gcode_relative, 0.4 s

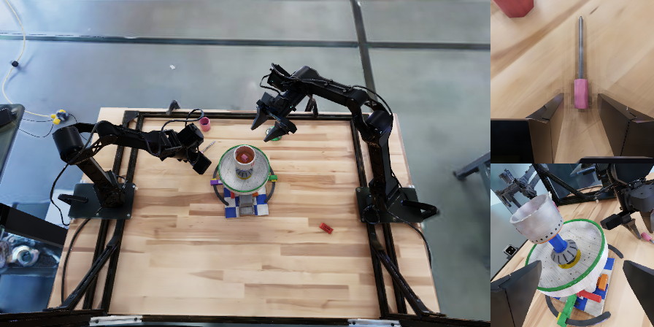R 182 -44 198, -64 66 -39, 77 48 -42, 79. L 187 190 17, 34 -30 -89, -67 -75 0, 32. Camera -314 6 1024, 42 0 -91, 1 -100 1

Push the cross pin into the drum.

T1 G91 G1 X0.0 Y0.0 Z0.0 A0.0 B0.0 C0.0 S79.8
T2 G91 G1 X0.8 Y-1.4 Z-3.8 A0.1 B-0.1 C0.3 S0.0
